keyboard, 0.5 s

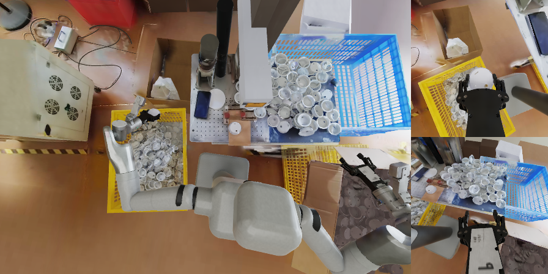R 612 692 -1, -17 57 80, 97 -4 23, 70. L -305 918 260, 31 78 54, 92 -10 -38, 65. Camera 947, 0 99 13, 100 0 0

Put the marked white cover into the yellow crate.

L> z5
